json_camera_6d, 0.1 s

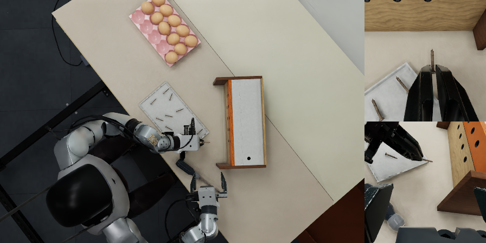R 85 178 1103, 2 -85 53, 99 -8 -15, 82. L 65 72 1168, 82 1 58, 2 100 -4, 5. Camera 1221, 0 -4 -100
{"right": {"position": [0.085, 0.178, 1.103], "rotation": [-0.169, -0.521, -0.837, 0.985, -0.075, -0.152], "gripper": 0.082}, "left": {"position": [0.065, 0.072, 1.168], "rotation": [0.575, -0.046, -0.817, 0.019, 0.999, -0.043], "gripper": 0.005}}

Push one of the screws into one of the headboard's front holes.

{"right": {"position": [0.085, 0.178, 1.103], "rotation": [-0.169, -0.521, -0.837, 0.985, -0.075, -0.152], "gripper": 0.082}, "left": {"position": [0.085, 0.069, 1.161], "rotation": [0.562, -0.049, -0.826, 0.026, 0.999, -0.042], "gripper": 0.000}}
